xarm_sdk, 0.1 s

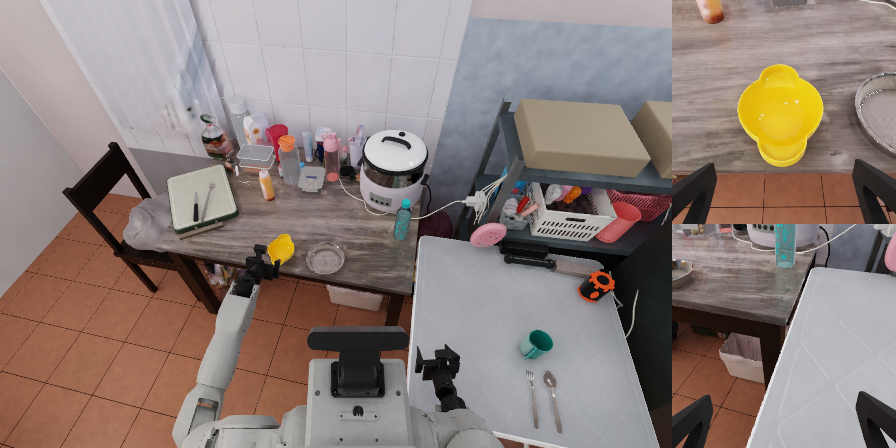R 323 -263 155, 95 6 -31, 6 -100 1, 89. L 681 324 153, 85 -19 -50, -22 -98 0, 85. Camera -96 19 1324, 63 3 -77, 1 -100 -3
right.set_servo_cartesian([322.7, -263.2, 155.2, 179.1, -71.8, 4.3])
right.set_gripper_position(844)
left.set_servo_cartesian([680.5, 323.8, 152.7, -179.6, -60.3, -13.1])
left.set_gripper_position(800)

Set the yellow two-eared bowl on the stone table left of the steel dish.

right.set_servo_cartesian([322.8, -263.3, 155.3, 179.2, -71.8, 4.2])
left.set_servo_cartesian([679.2, 324.3, 146.5, -180.1, -59.2, -12.0])
left.set_gripper_position(815)
